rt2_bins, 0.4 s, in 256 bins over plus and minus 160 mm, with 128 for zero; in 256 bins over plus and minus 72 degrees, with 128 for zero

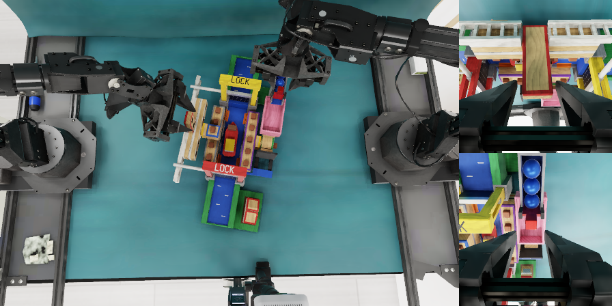R 116 -117 203, -1 0 -100, -19 -98 0, 30. L 56 102 154, -10 -50 -86, 98 -19 0, 43. Camera -164 7 800, 21 0 -98, -2 -100 0

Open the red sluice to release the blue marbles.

0 128 128 112 128 128 128 135 128 128 128 128 128 128 77
